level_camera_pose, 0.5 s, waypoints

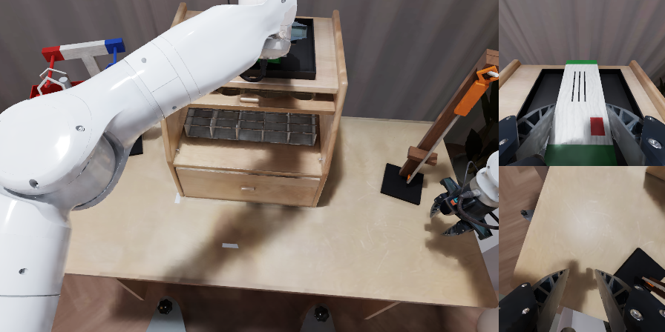R 467 730 319, -13 99 -4, -28 0 96, 43. L 36 403 600, 7 64 76, 100 -1 -8, 66. Camera 821, 0 83 56, 100 0 0
R617683330487599496472500596043 L509601400507564576600499492066

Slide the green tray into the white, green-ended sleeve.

R617683330487599496472500596042 L509605400506564576600500492056
